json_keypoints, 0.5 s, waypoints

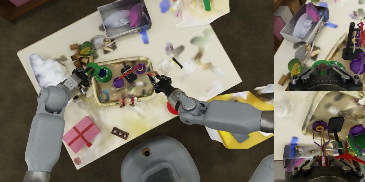R 569 -235 179, 76 18 -63, -13 98 12, 19. L 715 -6 212, 31 -53 -79, -94 -30 -16, 13. Camera 469 -108 1263, 5 -3 -100, -47 -88 0
{"right": {"points": [478.1, -256.2, 254.8, 571.4, -253.9, 176.9, 566.2, -215.4, 181.5]}, "left": {"points": [678.1, 57.4, 306.6, 699.2, -11.2, 209.1, 730.2, -1.4, 214.5]}}

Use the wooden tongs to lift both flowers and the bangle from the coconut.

{"right": {"points": [483.3, -252.8, 297.6, 563.8, -234.4, 209.9, 565.3, -216.0, 217.5]}, "left": {"points": [664.8, 41.9, 289.9, 687.2, -33.6, 198.8, 705.4, -25.3, 198.6]}}
